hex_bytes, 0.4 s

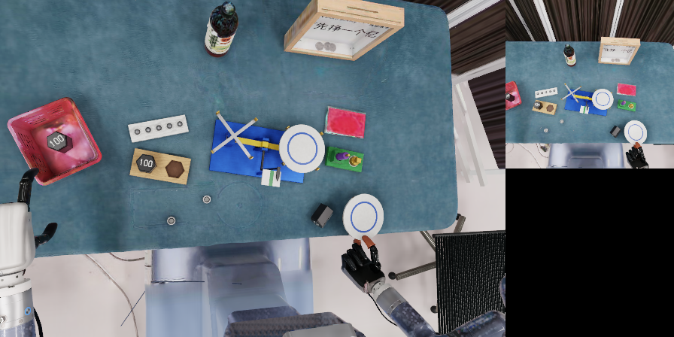R 518 833 -130, 8 -6 99, -4 100 6, 6, tips -10 102 112, -26 115 136, -29 76 89, -43 78 74, -58 79 61. L -208 696 -25, 38 79 49, -13 -48 87, 104, tips 11 65 141, 23 160 143, 23 80 76, 40 82 68, 57 81 60. Camera 894, 25 97 5, 97 -25 0

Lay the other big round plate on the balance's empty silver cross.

66F67BA7E8E57F08D5FFF800800800800800800800800800800800800800800800800800800800800800000800800800800800800800800800800800800800800800
